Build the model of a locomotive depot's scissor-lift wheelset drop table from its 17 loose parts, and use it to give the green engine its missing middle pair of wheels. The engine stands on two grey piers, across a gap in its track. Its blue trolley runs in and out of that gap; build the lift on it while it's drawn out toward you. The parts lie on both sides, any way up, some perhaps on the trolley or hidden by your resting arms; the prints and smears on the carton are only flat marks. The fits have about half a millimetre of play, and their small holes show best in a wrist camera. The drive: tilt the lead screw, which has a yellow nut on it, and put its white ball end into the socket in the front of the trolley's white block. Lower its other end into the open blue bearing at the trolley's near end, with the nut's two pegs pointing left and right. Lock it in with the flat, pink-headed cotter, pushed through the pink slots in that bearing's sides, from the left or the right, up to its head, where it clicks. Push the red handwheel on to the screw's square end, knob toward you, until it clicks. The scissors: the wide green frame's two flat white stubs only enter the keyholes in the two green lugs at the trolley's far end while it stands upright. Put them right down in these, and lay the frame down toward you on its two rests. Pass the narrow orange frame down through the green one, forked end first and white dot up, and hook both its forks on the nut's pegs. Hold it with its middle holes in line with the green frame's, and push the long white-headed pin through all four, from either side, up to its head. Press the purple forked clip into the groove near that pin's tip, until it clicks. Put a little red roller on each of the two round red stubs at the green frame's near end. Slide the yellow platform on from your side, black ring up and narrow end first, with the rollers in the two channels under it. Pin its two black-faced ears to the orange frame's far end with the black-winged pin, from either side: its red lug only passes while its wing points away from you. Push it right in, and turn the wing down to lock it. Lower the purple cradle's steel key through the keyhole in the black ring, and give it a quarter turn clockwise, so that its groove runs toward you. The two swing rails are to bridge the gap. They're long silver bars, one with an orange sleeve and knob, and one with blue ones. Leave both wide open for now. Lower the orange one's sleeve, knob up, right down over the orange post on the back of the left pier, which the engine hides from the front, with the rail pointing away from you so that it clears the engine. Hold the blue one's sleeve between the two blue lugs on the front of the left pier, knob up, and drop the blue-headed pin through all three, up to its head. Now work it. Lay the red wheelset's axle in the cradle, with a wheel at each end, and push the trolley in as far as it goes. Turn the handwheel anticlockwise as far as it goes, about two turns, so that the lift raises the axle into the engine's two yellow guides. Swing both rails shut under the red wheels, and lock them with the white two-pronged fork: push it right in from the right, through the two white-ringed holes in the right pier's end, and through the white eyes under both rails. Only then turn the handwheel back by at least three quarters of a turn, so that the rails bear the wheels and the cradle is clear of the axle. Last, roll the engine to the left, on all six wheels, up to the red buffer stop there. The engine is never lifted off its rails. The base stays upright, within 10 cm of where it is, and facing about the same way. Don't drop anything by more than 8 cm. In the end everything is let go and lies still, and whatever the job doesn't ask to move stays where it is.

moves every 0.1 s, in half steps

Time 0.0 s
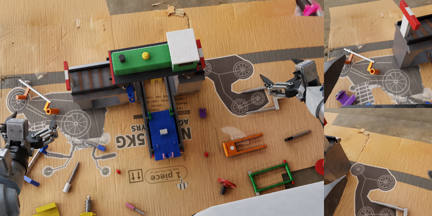C573 R573742354461558572588501547102e626676215 L413739321504557582600501494102e436683173

L507510481494500500467
L514522462490498500467
R492506492500498502500 L520530445485498500476
R482512483497494503500 L522536437484498500493
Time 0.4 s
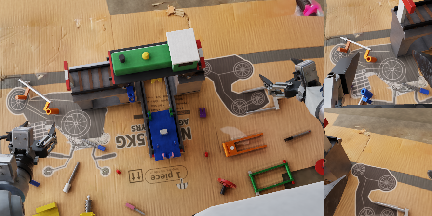C573 R572742353460557572588502548102e626675215 L416744313504563578600501494070e437681169

R479518476497492505500 L523532440484498500500
R473526468496490507500 L524534438484498500500
R467532461494488509500 L524532438484498500500e498470468
R462536455494486509500 L526536436482498499500e495468470
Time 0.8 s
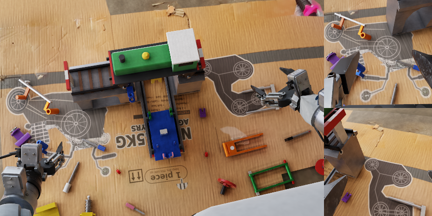C573 R565747347451556567584508554102e627675214 L419750301502572570600501497070e439676163

R478522474497492505500 L518522461490500500500
R476524471495492505500 L520522462490500500500
R464528462496488507500 L521530448485498500500
R458536454496484509500 L529536435482498499500
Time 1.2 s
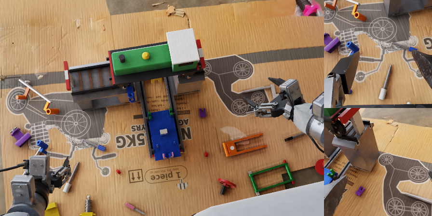C573 R559751340443555561578514561102e627675214 L423756291501578562600501497070e439673159

R476526471495490505500 L518522459490500500500e487476484
R478524474495492505500 L518520461490500500500e483476485
R466526465496488507500 L519530447485500500500
R458536454496484509500 L529538435482498498500
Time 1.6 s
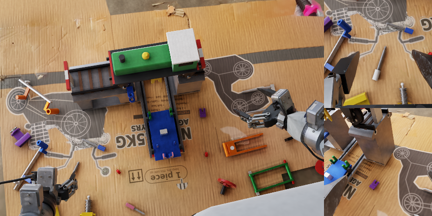C573 R552756333435554554572520566102e627675215 L427761282501583555600500498070e438669156

R476524473497490505500 L518524459488498499500
R476524473495492505500 L518522461490498500500e488482491
R464526464496488509500 L521528450485498500500e484478488
R456534454495486511500 L529536433482500499500
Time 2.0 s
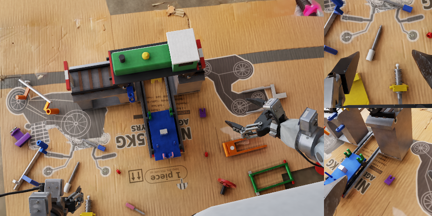C573 R545761326428551547565525572102e626677217 L430767272500588547600500500070e438665154

R476526473497492505500 L520522460490500500500
R474524473495490505500 L518522459490500500500
R464526464496486509500 L520530445485498500500e487484495
R457536456496486509500 L527536433482498499500e485482494
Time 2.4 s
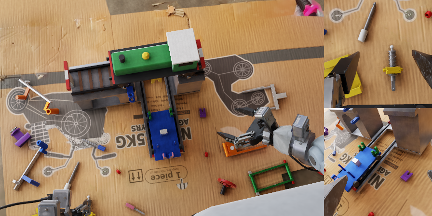C573 R539766320422549539557531576102e624679219 L434772263499592539600501501070e437663152

R476526473495492505500 L519524457488500499500
R472524470494490507500 L517520467490500498500
R465526466496488509500 L513520464490498500500
R462532462496488507500 L514522460489500501500
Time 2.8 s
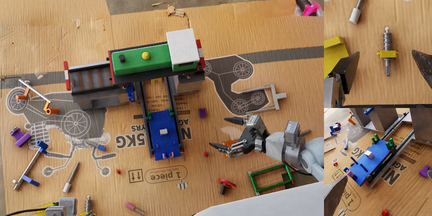C573 R532771313417545531549536579102e622682222 L436776256499595532600500502070e434661152

R475522475497492503500 L511516472492500500500
R480516481497494503500 L510512478494500499500e469488507
R480514481497494505500 L507510481
R480516481497494505500 L507510481496500501500
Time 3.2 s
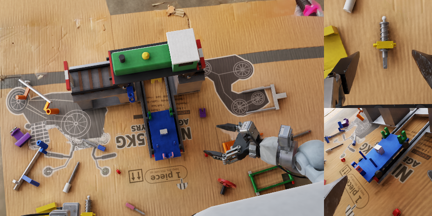C573 R528774308414543526544539581102e620684223 L438778252499596529600500502070e430659153

R485514486499496504500 L506508483e471492509
R488510489500496502500 L505506489496500499500e459488515
R490508489 L502504492
R490508491500496502500
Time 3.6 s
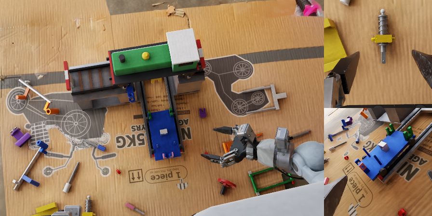C573 R526776306413542524542540582102e618686224 L439779250499596527600500502070e425657155

R488508489 Le465490516
R490510489498496501500 Le453486521
R492506492
R496504499
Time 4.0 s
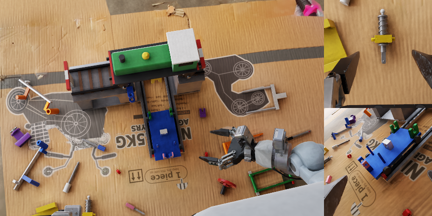C573 R525777305412541522540541582102e618686225 L439779250499596527600500502070e421656157

Le479492511
Le477492511
hold
hold
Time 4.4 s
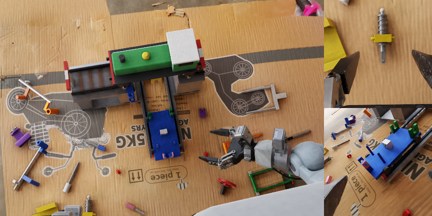C573 R525777305412541522540541582102e618686225 L439779250499596527600500502070e419655157

hold
hold
hold
hold
